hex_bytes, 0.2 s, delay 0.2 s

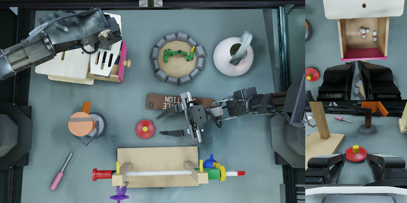R 25 816 27, -94 25 -21, -22 1 98, 37. L -107 704 202, -5 100 -1, 17 2 98, 2. Camera 858, 0 99 12, 100 0 0

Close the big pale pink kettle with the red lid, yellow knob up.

7FA7FC8188008008006507FE8137FF8008017DBFA5
